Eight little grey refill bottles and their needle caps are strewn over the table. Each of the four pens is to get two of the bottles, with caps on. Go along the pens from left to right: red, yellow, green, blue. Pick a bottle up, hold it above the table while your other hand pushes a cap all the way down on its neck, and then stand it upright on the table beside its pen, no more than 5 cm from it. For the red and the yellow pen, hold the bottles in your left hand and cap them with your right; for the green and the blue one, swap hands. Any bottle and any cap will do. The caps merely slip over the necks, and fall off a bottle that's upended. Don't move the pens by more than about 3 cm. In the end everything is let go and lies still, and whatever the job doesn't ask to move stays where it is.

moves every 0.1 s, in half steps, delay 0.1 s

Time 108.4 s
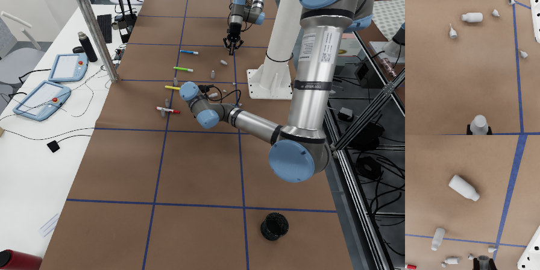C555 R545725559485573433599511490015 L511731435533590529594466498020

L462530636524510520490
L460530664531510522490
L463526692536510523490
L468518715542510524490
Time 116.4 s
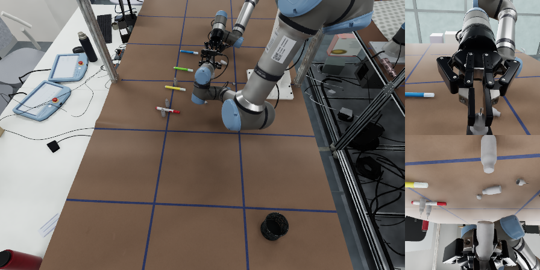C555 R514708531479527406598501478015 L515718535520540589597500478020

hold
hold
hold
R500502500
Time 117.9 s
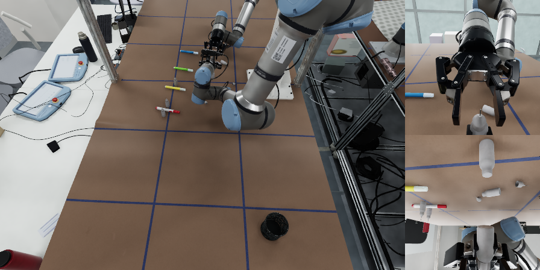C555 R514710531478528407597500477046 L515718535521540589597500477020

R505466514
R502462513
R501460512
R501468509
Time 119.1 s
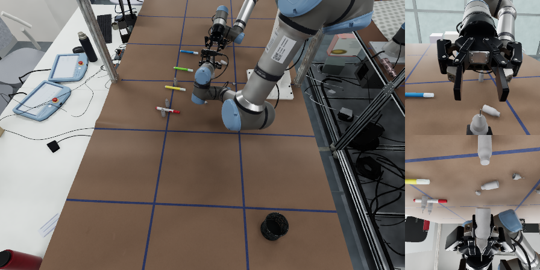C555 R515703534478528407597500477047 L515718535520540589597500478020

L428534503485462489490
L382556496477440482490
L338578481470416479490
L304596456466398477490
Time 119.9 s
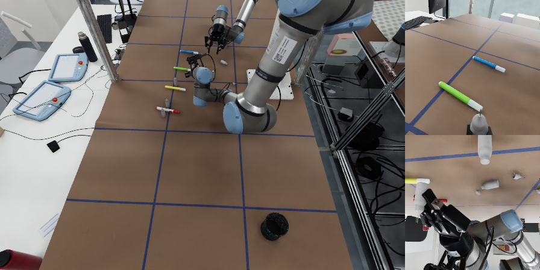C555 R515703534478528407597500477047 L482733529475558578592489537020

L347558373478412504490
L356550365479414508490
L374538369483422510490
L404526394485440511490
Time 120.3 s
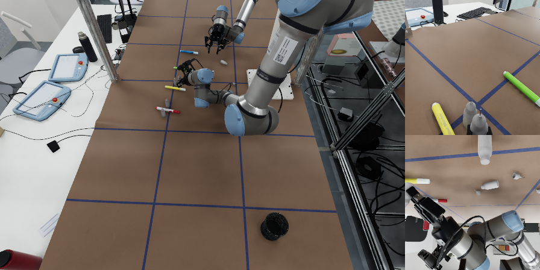C555 R515703534478528407597500477047 L462741515449564557571494570020

L439514426491460509490
L466508456495478506490
L482504476498488504490
L493502487
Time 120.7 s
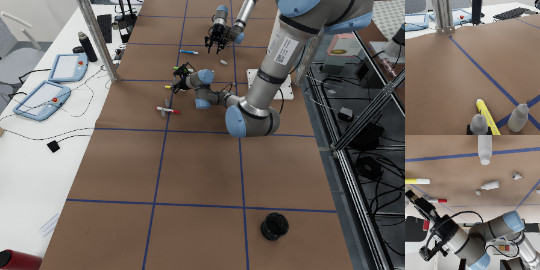C555 R515703534478528407597500477047 L453743505437564543556500583020

L498502494
L499502496
hold
hold
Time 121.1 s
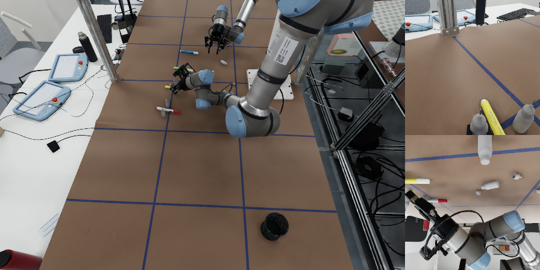C555 R515703534478528407597500477047 L453744504435564542555501584020

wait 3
R501508502508500514500 L501506502
R504514502514500527500 L501512502
R505520504522498541500 L501518502
R508526504527498547500 L500522503
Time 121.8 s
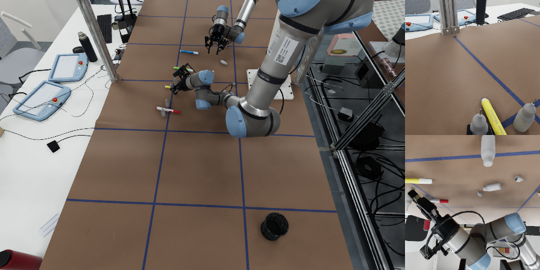C555 R515704534477530407597505477047 L453744503435564542554501584020

R508528504530496552500 L500520503
R508530504531496554500 L500518503
R508530504534494554500 L500514503
R506530505536494553500 L500512503
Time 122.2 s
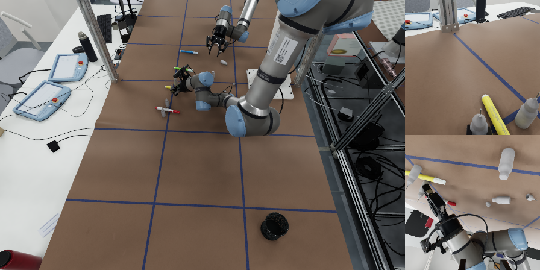C555 R515707534471535411594528481047 L453747503435564542555501584020

R507530507537492555500 L500508503
R507530507539492554500 L498504501
R509530506540490552500
R509530506539490551500
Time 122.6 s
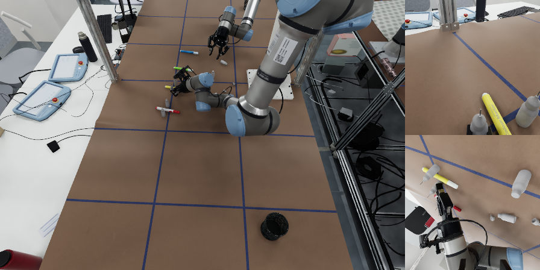C555 R516711535465541416586551489047 L453748503435564542555501584020

R509530506541490550500 L498502501500500500514
R507530507541488550500 L498502501499500498514
R507530507542488548500 L500502500499500498514
R507530507544486547500 L500502500499500498514
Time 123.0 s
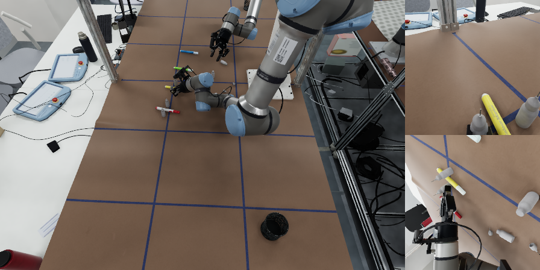C555 R517715535459547422573568503047 L453748504435564542555500584022

R508530504543486546500 L500494500500500500510
R508530504544486544500 L498486501
R508530504546484543500 L498478501
R507528507546484543500 L499474498
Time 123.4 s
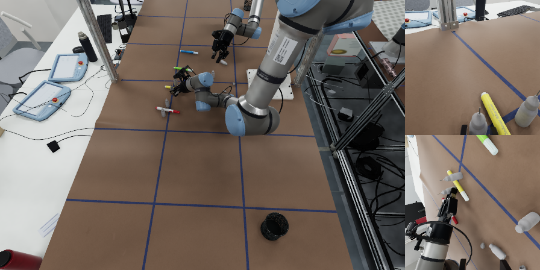C555 R518718536454552428558579520047 L453748504436564542555500584034

R507528507548482542500 L498472497
R507528507548482542500 L498470497
R507530507548482539500 L498470497
R509530506550482538500 L498470497
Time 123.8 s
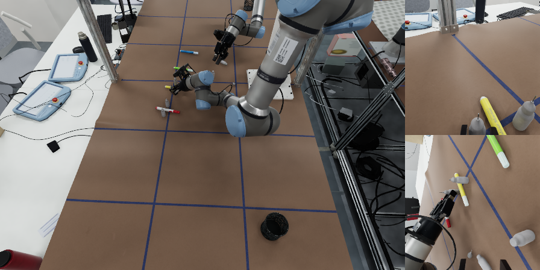C555 R519722536449557436541582540047 L453745504436564542555500584034

R508528504548480537500 L498470497500500500506
R508528504550480535500 L498470497500500500506
R508528504550478535500 L498470497500500500506
R508528504552478534500 L498470497500500500506
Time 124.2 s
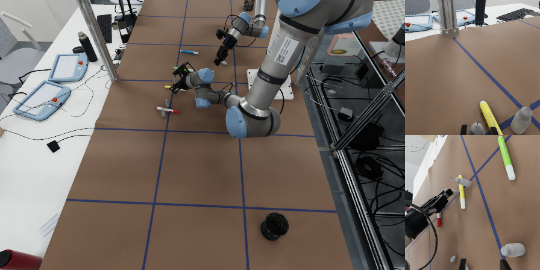C555 R520726537444561444525577559047 L453742504436564542555500584036

R508528504552478531500 L498470497
R508528504552478531500 L498470497
R508528504553478529500 L502478496506490491500
R508526504553478529500 L504484495513482481500
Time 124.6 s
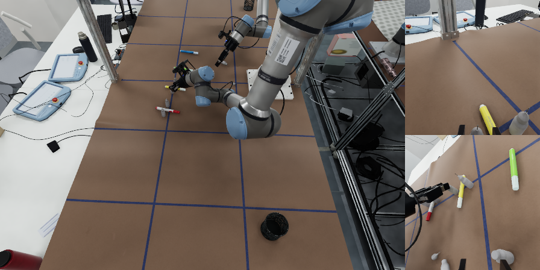C555 R521730538440564452509564576047 L453738504436564542555500584039

R505520504541482522500 L504490495513482481500
R505518504538482519500 L505494494515476477500
R505518504536484516500 L505496494516474474500
R505516504535484514500 L505498494514474475500
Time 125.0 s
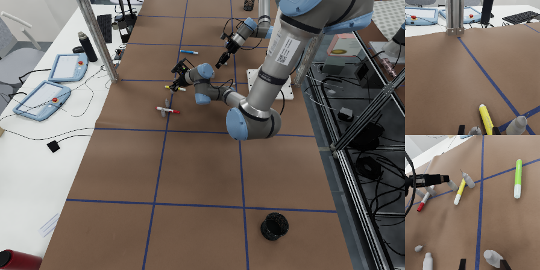C555 R522733538437567460496549587047 L454737504438567540548491587039

R505516504535486514500 L505498494514474475500
R504516502532486514500 L505498494514474475500
R504514502531486512500 L506498495514476478500
R504514502527488510500 L505498496512478479500
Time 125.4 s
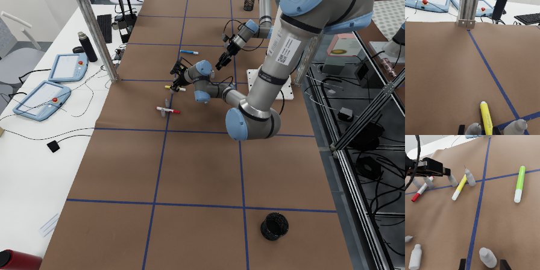C555 R522735539436568466488535593047 L454737503441571538537482591039

R504514502526488509500 L505498496512480482500
R504514502523490508500 L503498498510480483500
R504512502522490506500 L503496498509482486500
R504510502520490508500 L502496499508484487500
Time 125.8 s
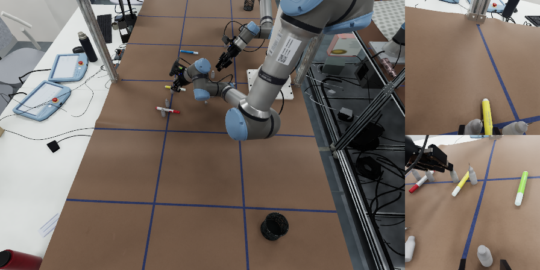C555 R523736539434569470482524595047 L455738503444575536527475593039

R503510500519492506500 L502496499508486487500
R501510502516492506500 L502496499506486488500
R501508502515494504500 L502496499506488491500
R501508502514494505500 L500494500506488491500
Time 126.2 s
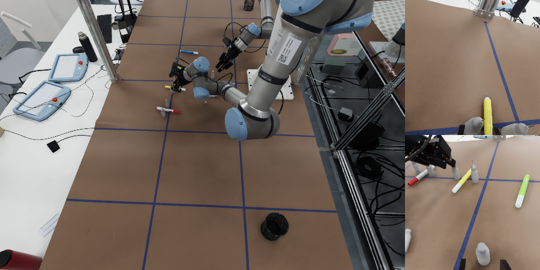C555 R523738539434570473478516596047 L456738502446577535519471594039

R501508502514494505500 L500494500506488491500
R503508500515494504500 L500494500506488491500
R503508500515494504500 L502496499506488491500
R503508500515494504500 L502496499506488491500
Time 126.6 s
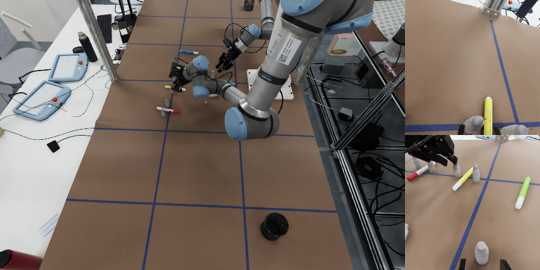C555 R523739539433570475475510596047 L456738502447578534513468594039

R501508502515492504500 L502496499506488491500
R501508502515492504500 L502496499506488491500
R501508502514494502500 L500496500506488491500
R501506502510496503500 L500494500504492495500
